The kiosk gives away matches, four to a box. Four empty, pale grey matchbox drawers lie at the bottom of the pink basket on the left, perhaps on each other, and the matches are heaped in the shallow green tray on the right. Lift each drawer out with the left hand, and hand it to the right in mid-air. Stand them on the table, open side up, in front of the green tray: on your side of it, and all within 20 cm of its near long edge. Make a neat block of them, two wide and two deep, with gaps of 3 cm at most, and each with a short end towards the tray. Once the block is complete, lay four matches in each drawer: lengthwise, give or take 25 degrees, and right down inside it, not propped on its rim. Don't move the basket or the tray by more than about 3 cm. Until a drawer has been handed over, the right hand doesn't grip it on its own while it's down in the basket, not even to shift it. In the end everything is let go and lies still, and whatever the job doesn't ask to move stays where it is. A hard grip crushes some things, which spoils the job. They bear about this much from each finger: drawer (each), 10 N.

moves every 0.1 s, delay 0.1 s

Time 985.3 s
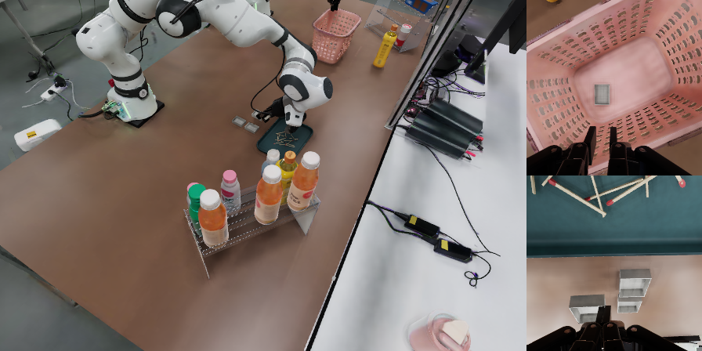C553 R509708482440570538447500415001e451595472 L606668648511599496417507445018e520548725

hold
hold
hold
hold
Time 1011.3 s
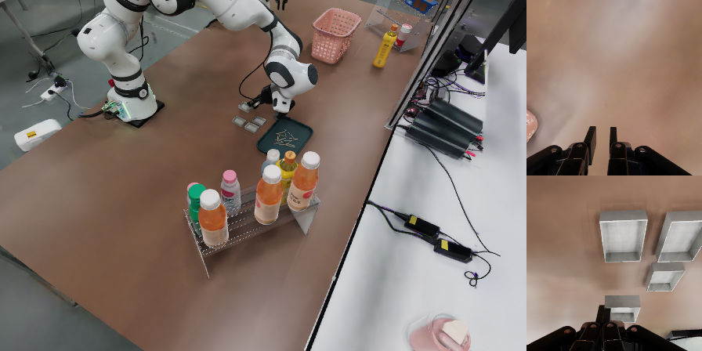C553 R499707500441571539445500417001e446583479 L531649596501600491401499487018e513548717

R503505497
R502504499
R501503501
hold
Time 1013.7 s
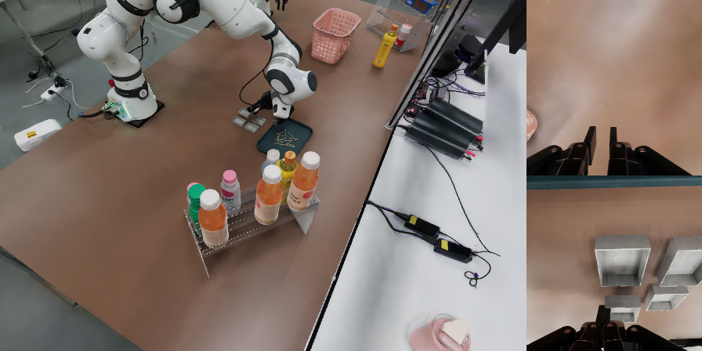C553 R498714499440570538446500416001e448588478 L531649596500600492401499487018e513548716

R504508499
R504507499
R504507499
R503507499
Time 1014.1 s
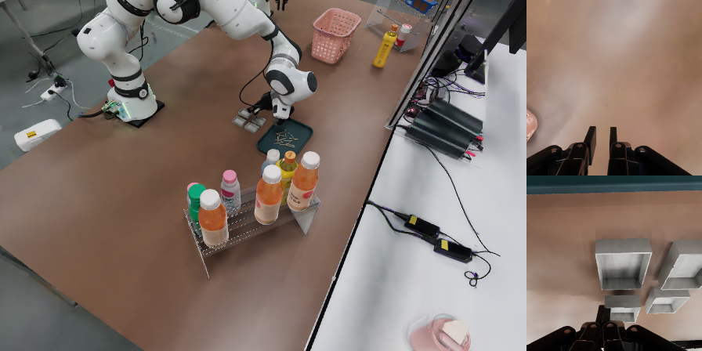C553 R499714499440570538446500416001e449588478 L531649596500600492401499487018e513548716

R502505499
R501503499
hold
hold
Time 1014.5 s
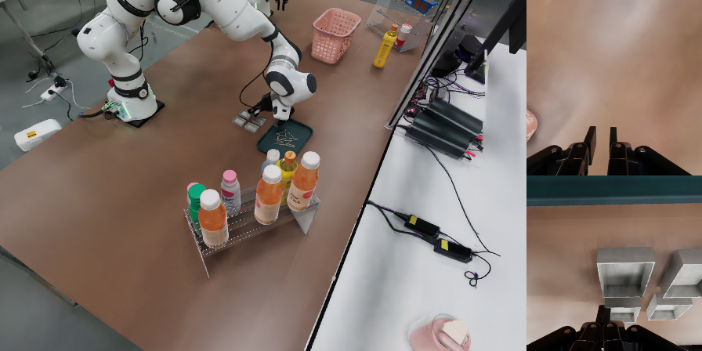C553 R499716499441571538446501416001e449589477 L531649596500600492401499487018e513548716

hold
hold
hold
hold
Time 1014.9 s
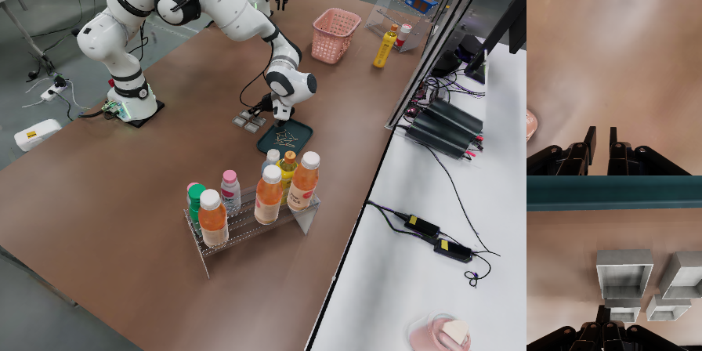C553 R500716498441571538446501416001e449589477 L531649596500600492401499487018e513548716

R499500501501500500515
R499500501501500500515
R499500501500500500515
hold
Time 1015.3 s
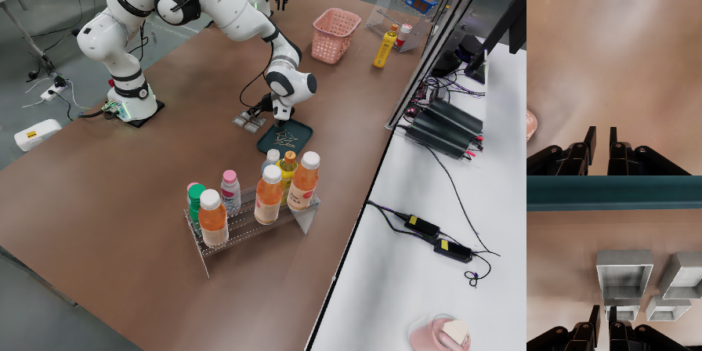C553 R500716498441571538447501415014e449589477 L531649596500600492401499487018e513548716

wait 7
R506491496
R513483492
R518465490
R520450488
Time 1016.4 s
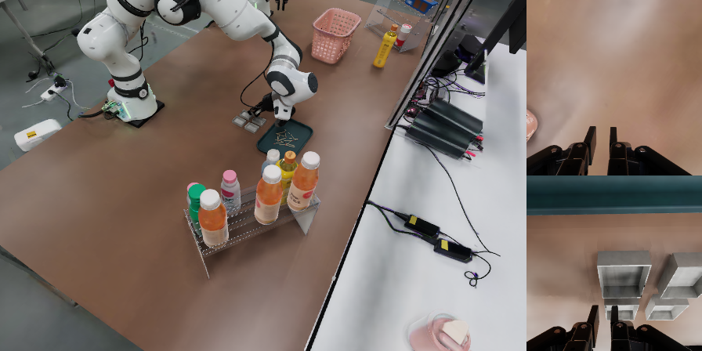C553 R501714497441571538447501415016e449588478 L531649596500600492401499487018e513548716

R516440487497500495500
R511435485493501489500
R502438484490501484500
R494442483487501481500
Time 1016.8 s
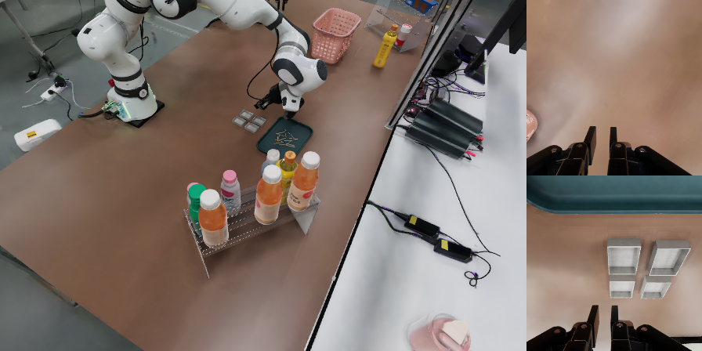C553 R508701494446576536447503415016e445583479 L531649596500600492401499487018e513548716

R486450483485501479500
R482455483484501479500
R480458483483501479500
R481458483483502479500
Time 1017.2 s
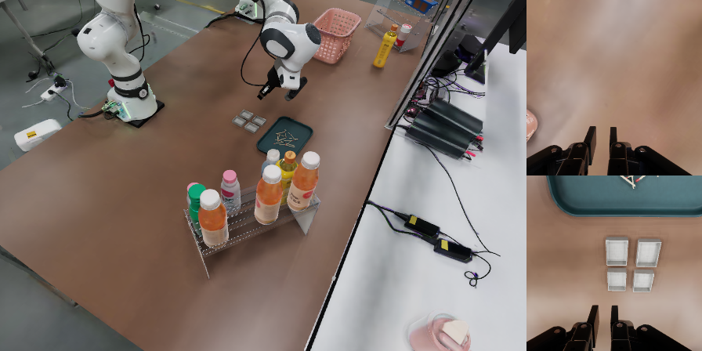C553 R510686490463589527448504415016e431567483 L531649596500600492401499487018e513548716

R482458484483502478500
R483458483484502478500
R484458483484502478500
R484458483484502478500
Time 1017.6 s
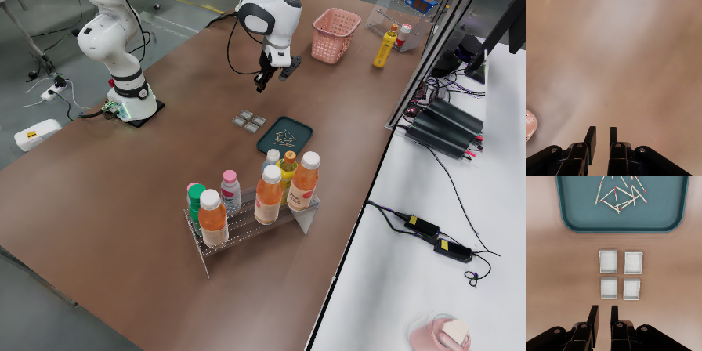C553 R509675485484598513448503414016e413556489 L531649596500600492401499487018e513548716

R485470488488503484500
R486481493492503491500
R489491496495502496500
R494497496496502498500
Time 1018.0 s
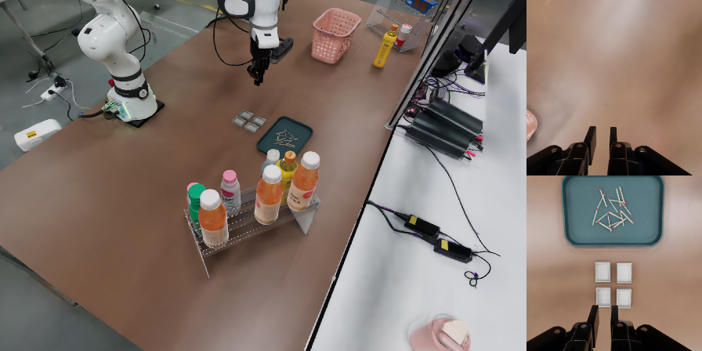C553 R507666483499600503448502415016e398551493 L531649596500600492401499487018e513548716

R497499496497502498500
R497499496497502498500
R497498498
R497496499
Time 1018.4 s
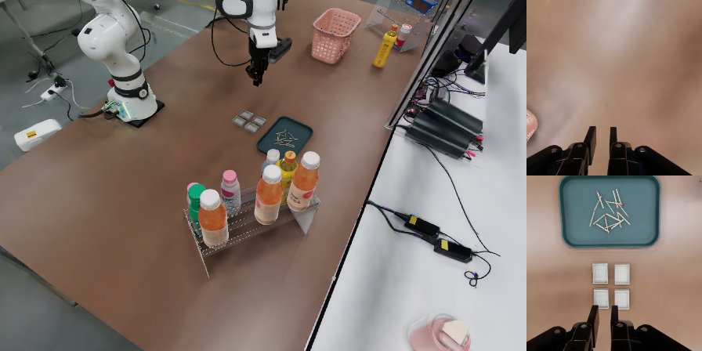C553 R506667482500600501447501415016e397551493 L531649596500600492401499487018e513548716

R497495500
R498496500
R498498501
hold
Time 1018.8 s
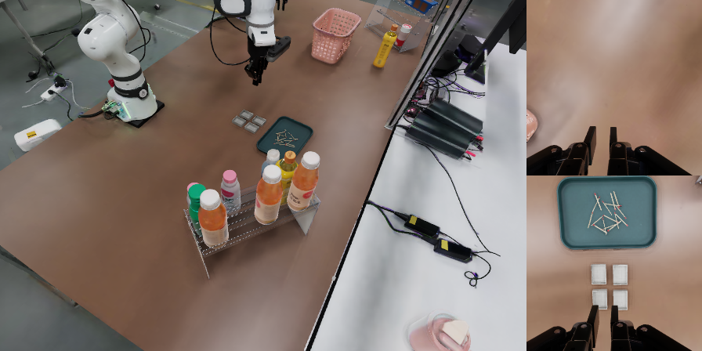C553 R506665482501600500447501415016e396550494 L531649596500600492401499487018e513548716

hold
hold
hold
R502501499
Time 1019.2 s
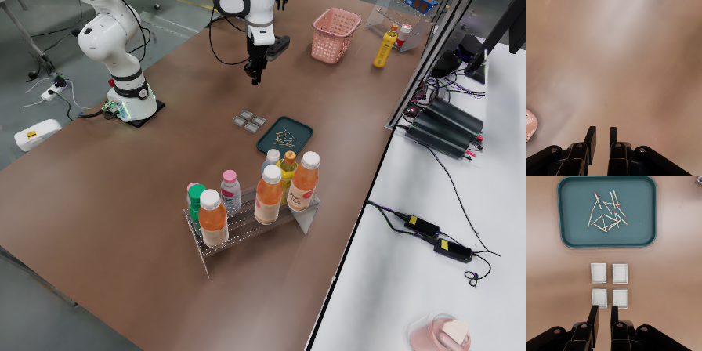C553 R505665482501600500447500415016e395550494 L531649596500600492401499487018e513548717

R502501499
R502501499
R502501499
R502501499
R502501499
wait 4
R508513492500493501500
R514525484500487501500
R522541474501478501500
R529553466501472501500
R534560462501468502500
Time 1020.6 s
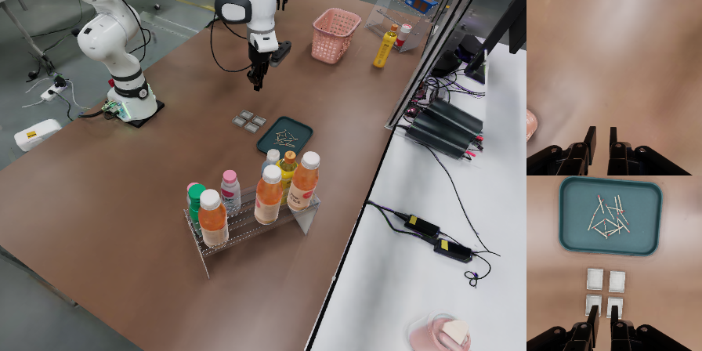C553 R508671478502600499458500409016e400552492 L531649596500600492401499487018e513548717

R536562461501467502500
R538562462501466502500
R538561463501466501500
R537557465501468501500
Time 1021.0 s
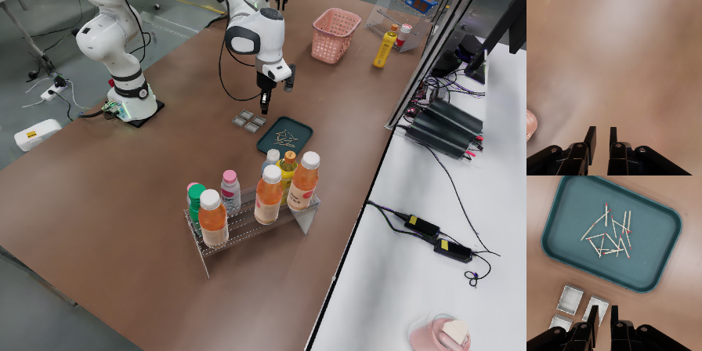C553 R515689466501600500489500401016e416558485 L531649596500600492401499487018e513548717

R535555467501470501500
R527548476501477501500
R521542484501484501500
R514533493501490500500
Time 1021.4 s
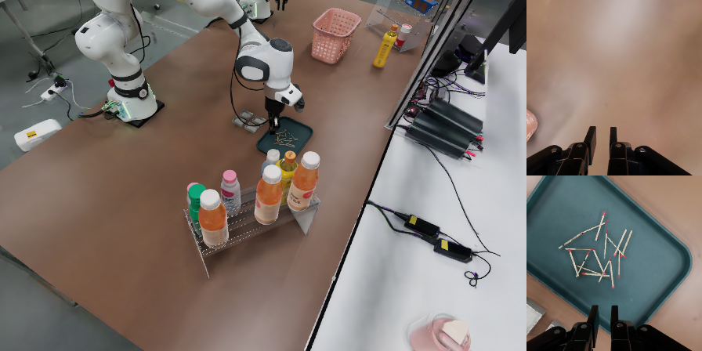C553 R523706456500600500516500401016e429567477 L531649596500600492401499487018e513548717

R509526498500494500500
R506518499500496500500
R504512499500497500500
R504507499
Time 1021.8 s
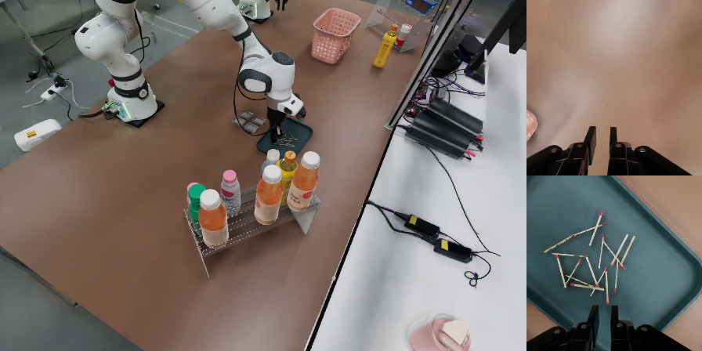C553 R525714455500600500520500402016e435572474 L531649596500600492401499487018e513548717

R504504499
R503502498
R503502498
R503502499
R503502499
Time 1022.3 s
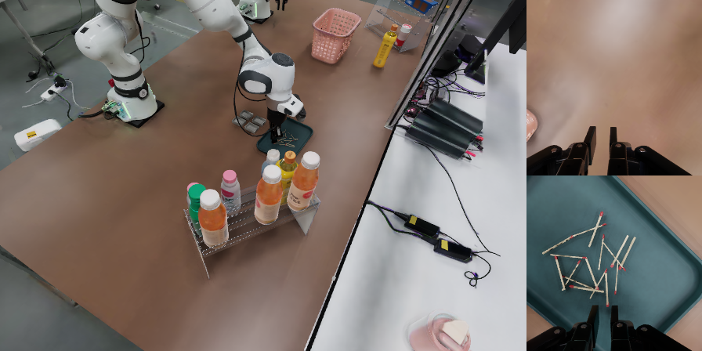C553 R525715455500600500520500402016e435573474 L531649596500600492401499487018e513548717

R502502499
R501502499
hold
hold
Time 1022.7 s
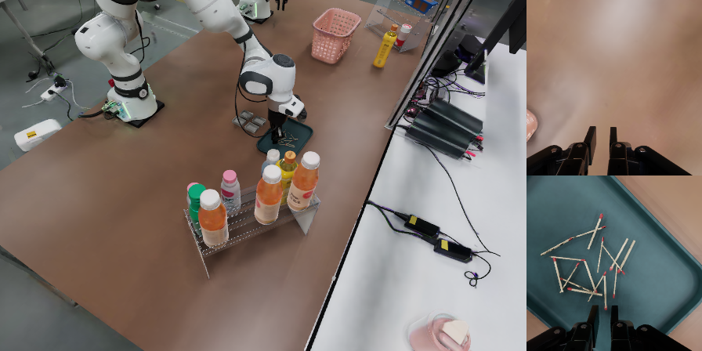C553 R526715455501600500522500402016e436574474 L531649596500600492401499487018e513548717

hold
R499499501
R499499501
R498499501
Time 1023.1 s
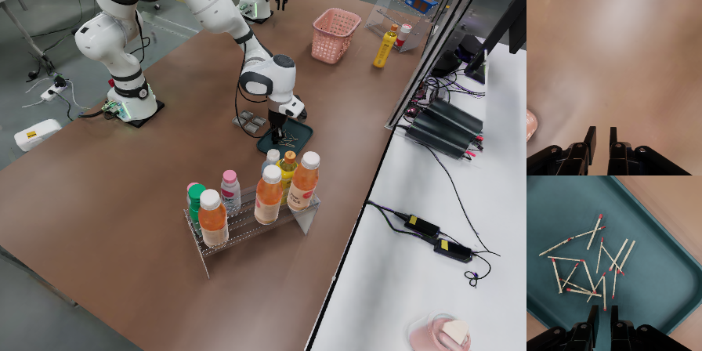C553 R526715455500600500522500403016e436574474 L531649596500600492401499487018e513548717

R498499501
R498499500
R498499500
R499499500
R499499501
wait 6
R500500501
R499502501
R499504500
R499506500
R499507500
R499509500
R499509500
R500510500
R500510500
R500510500
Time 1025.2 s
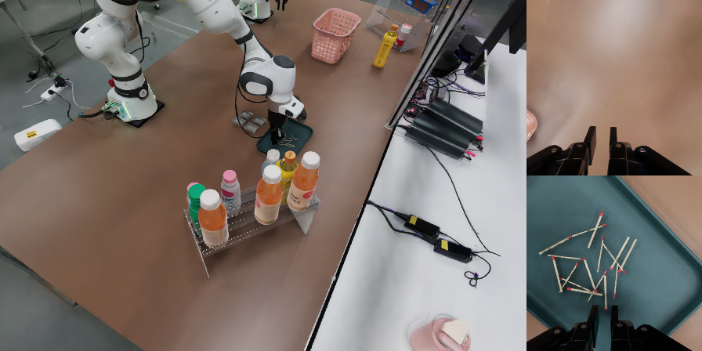C553 R525716455500600500523500403016e436574474 L531649596500600492401499487018e513548717

R501509500
R501509500
R502509499
R502509499
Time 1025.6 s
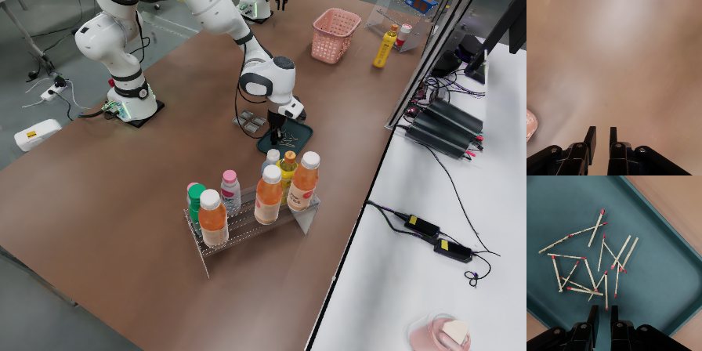C553 R525717455499600501523501403016e437574474 L531649596500600492401499487018e513548717

R502509499
R503508499
R503508499
R503508499
R503508499
R504507499
R503505500
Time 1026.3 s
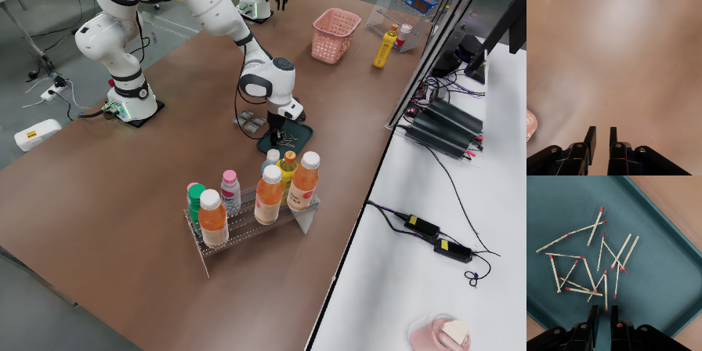C553 R525718455499600501522501403016e437575473 L531649596500600492401499487018e513548717

R503502500
R502502500
R501503500
R501504500
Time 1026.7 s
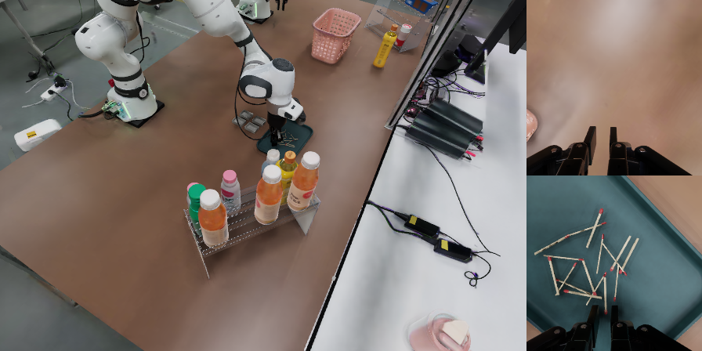C553 R525719455500600500522500403016e437575473 L531649596500600492401499487018e513548717

R501504500
R501504500
R501504500
R501504500
R501504500
R501504500
R501504500
R501504500
R501504500500500500484
R501504500500500500484
R501504500500500500485
R499504499
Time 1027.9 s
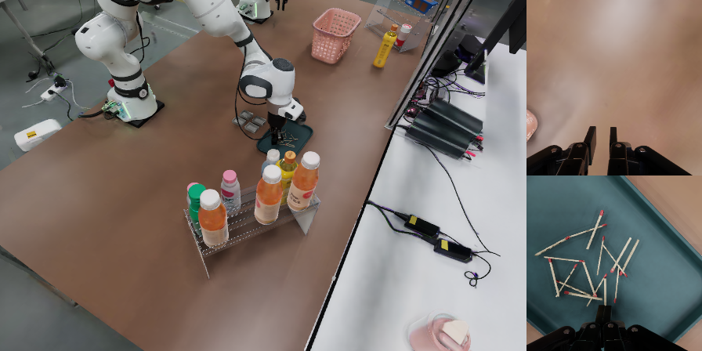C553 R526719455500600500523500403001e438575473 L531649596500600492401499487018e513548717

R499504499
R499504499
R499503499
R499504499
R499503499
R499503499
R499502499
R499500499
R499492499
R499483499
R497465501500505501499
R494447503500510501499
R486446511501523501499
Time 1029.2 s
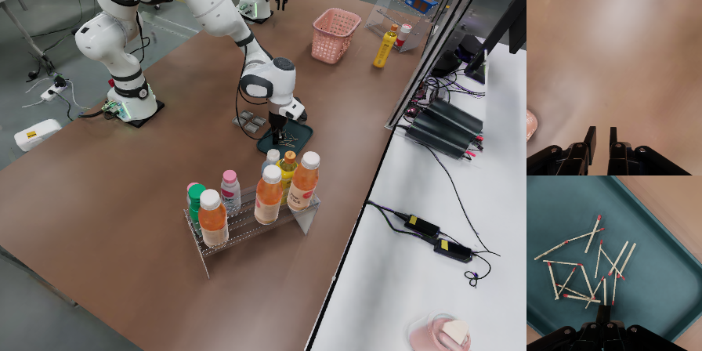C553 R527717455501600500521500402001e437575474 L531649596500600492401499487018e513548717

R478451518501535501499
R472464523501539502499
R466476524501539502499
R467484521501533502499
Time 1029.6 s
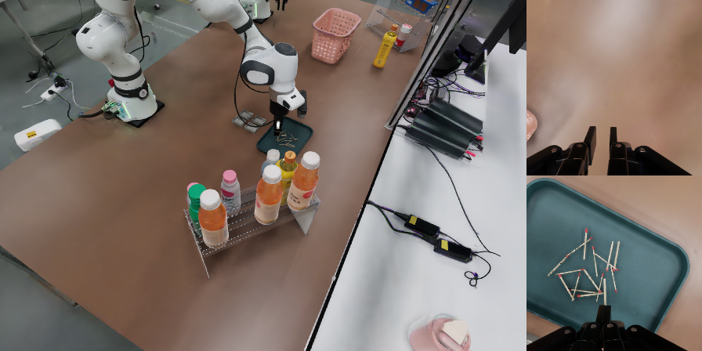C553 R527707458502600499488500401001e433570478 L531649596500600492401499487018e513548717

R470486516502527501499
R477486510502517501499
R482485506501510500499
R485485503501505500499
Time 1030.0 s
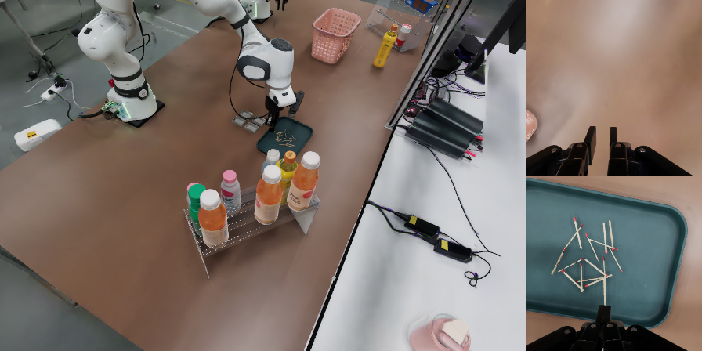C553 R522707462500600500464500407001e431567481 L531649596500600492401499487018e513548717

R486485504501503500499
R486485505
R486485505
R487486504
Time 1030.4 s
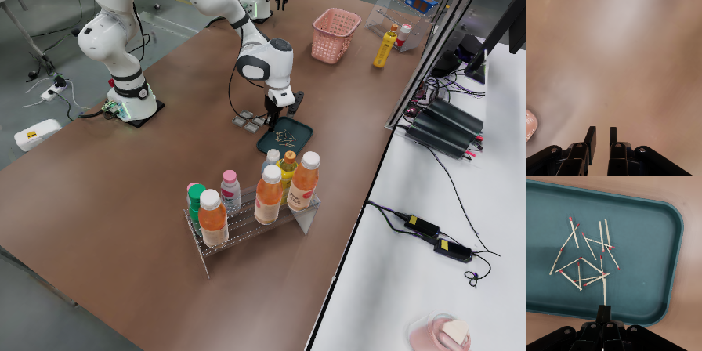C553 R522707462500600500462500408001e430567481 L531649596500600492401499487018e513548717

R490487503
R494490502
R498495501
hold
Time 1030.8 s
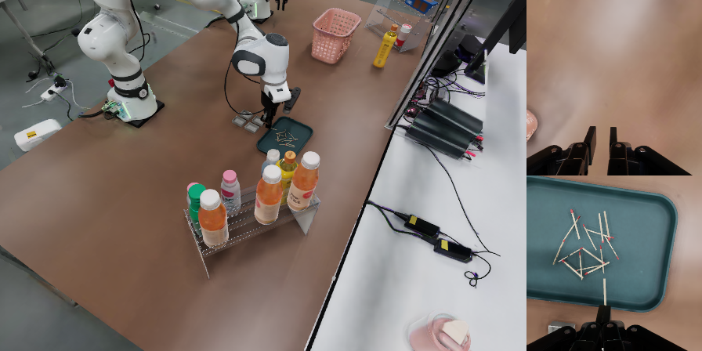C553 R519703463500600500461500408001e427564483 L531649596500600492401499487018e513548717

R502503499
R503504499
R503504499
R504504499
R504504499
R504503499
R504503499
R504503499
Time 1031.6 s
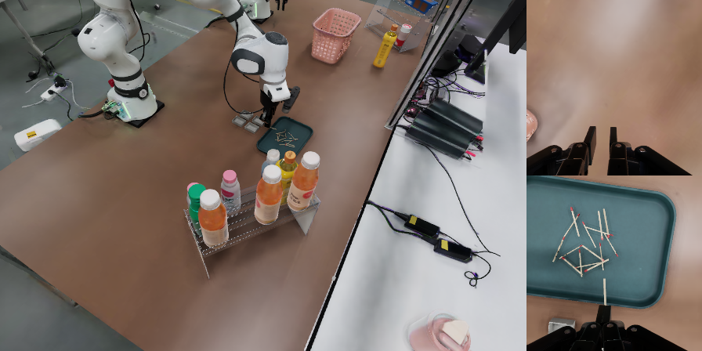C553 R518703463500600500460500408001e426564483 L531649596500600492401499487018e513548717

R504502499
R504501499
R503500499
R502500500
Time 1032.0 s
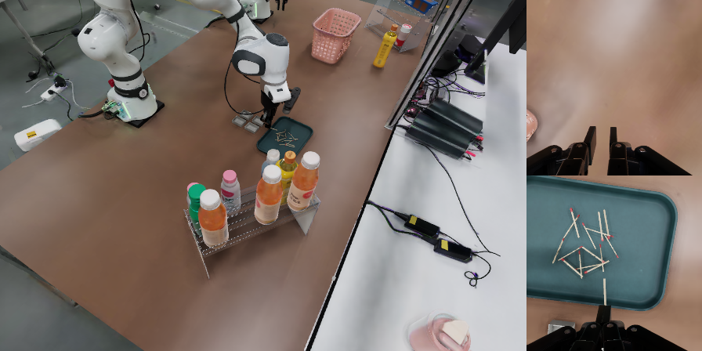C553 R519703463500600500460500408001e427564483 L531649596500600492401499487018e513548717

hold
hold
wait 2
R492500517501502502499
R484501533503505504499
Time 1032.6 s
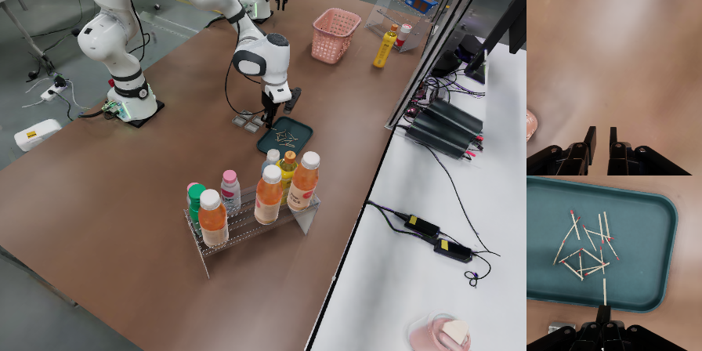C553 R519703463500600500460500408001e427564483 L531649596500600492401499487018e513548717

R475501554504508507499
R468500567505510508499
R466502566504510508499
R465503559503510508499
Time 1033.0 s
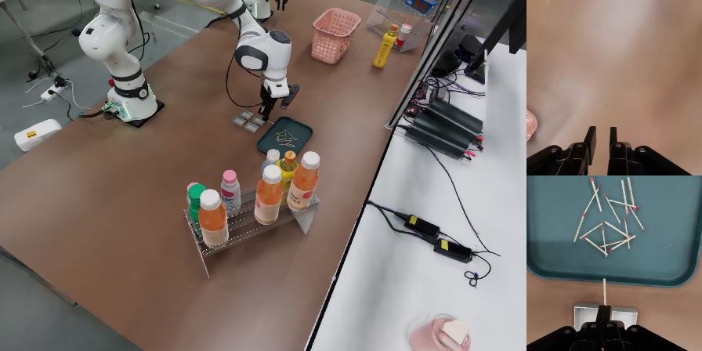C553 R515706478493600505454501411001e428564486 L531649596500600492401499487018e513548717

R471508537502507505499
R478514519501505503499
R485514505500503501499
R491515500
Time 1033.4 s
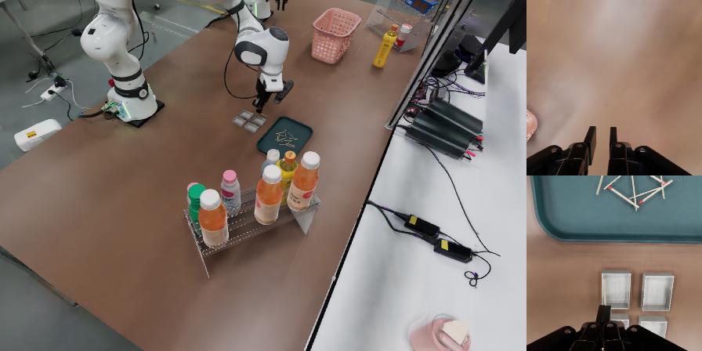C553 R509709491486599508450500414001e429564489 L531649596500600492401499487018e513548717

R495514499
R497512499500502498499
R497510499500502498499
R497507499500502498499
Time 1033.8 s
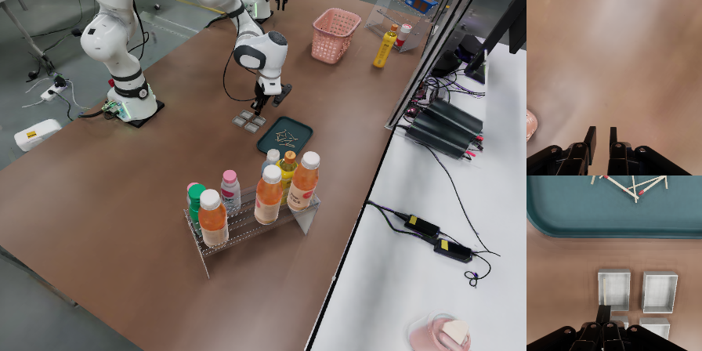C553 R508713491486599509449500414001e430566489 L531649596500600492401499487018e513548717

R497505499
R498503499
R498502499
R498501499
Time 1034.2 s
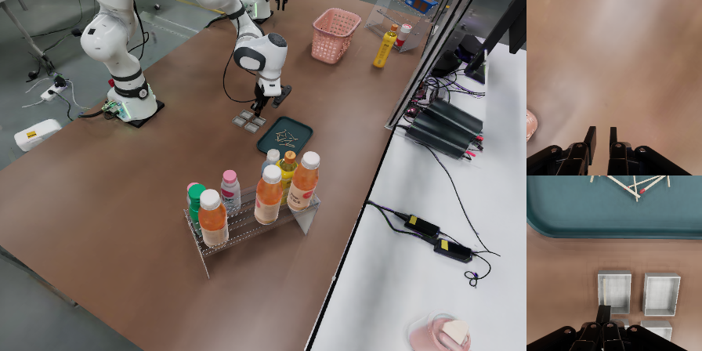C553 R508714491486599509449500414001e431566489 L531649596500600492401499487018e513548717

R498501499
R497501499
R496501499
R497499499
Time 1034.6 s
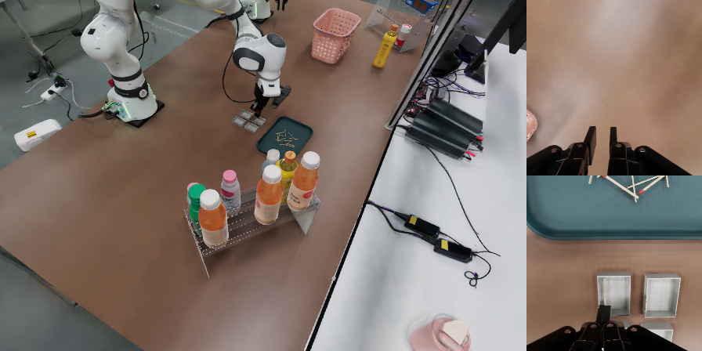C553 R508714491487599509448501415001e431566489 L531649596500600492401499487018e513548717

R498498500
R499497501
R499496502
R499496502
